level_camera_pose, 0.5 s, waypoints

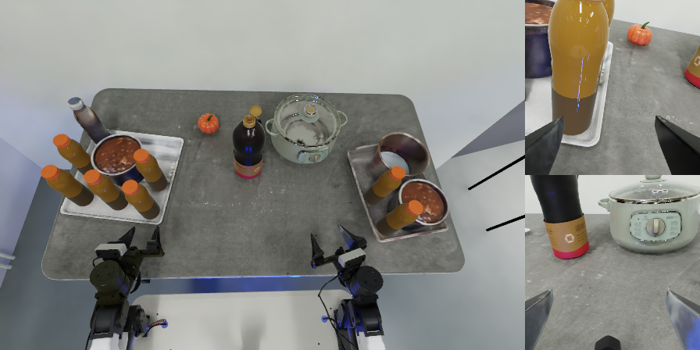R 235 821 231, -36 19 91, 93 10 35, 89. L -291 820 229, 9 34 94, 98 -21 -2, 71. Camera 949, 5 89 45, 100 -5 0
R559705308464519591593510535089 L427705307509534594598479498071

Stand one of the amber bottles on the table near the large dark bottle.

L417677321508562578600499490069
